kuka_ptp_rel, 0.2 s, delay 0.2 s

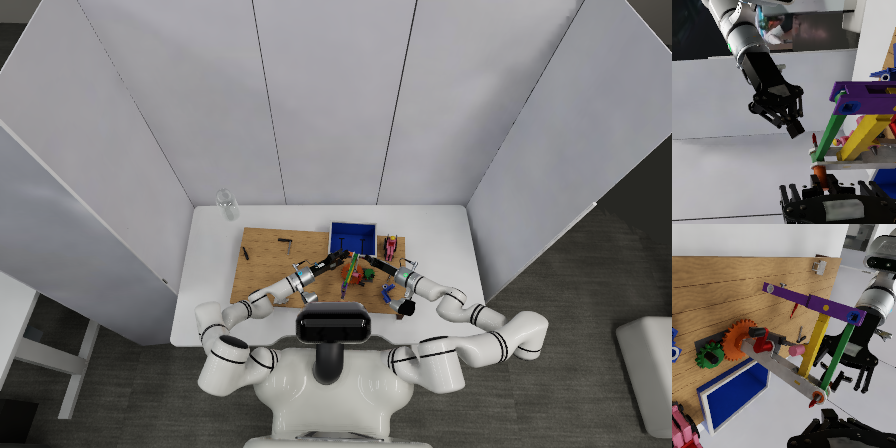R joints 13 61 -138 -110 -135 2 72, 381 -121 297, 61 66 -43, -14 62 77, 0. L joints -32 -105 148 54 155 -45 254, 405 -48 273, 50 -86 1, 2 -1 -100, 13. Camera -162 13 1510, 48 -2 -87, -1 -100 2

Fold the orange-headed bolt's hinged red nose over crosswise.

R: PTP_REL {A1 0.25, A2 0.57, A3 0.12, A4 0.26, A5 -0.06, A6 -0.41, A7 -0.04}
L: GRIP(0.0)
